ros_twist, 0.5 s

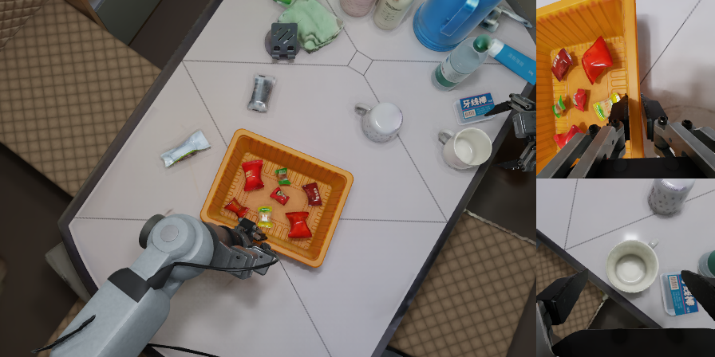R 584 -235 126, -5 46 -88, 100 10 0, 100. L 389 210 74, 6 -40 -92, -90 37 -22, 12. Camera 375 223 1110, 13 -2 -99, 0 -100 2

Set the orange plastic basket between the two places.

right_twist: {linear: {x: 0.000, y: 0.000, z: 0.000}, angular: {x: 0.00, y: 0.00, z: 0.00}}
right_gripper: {position: 0.100}
left_twist: {linear: {x: 0.027, y: -0.018, z: -0.023}, angular: {x: 0.00, y: 0.00, z: 0.00}}
left_gripper: {position: 0.000}
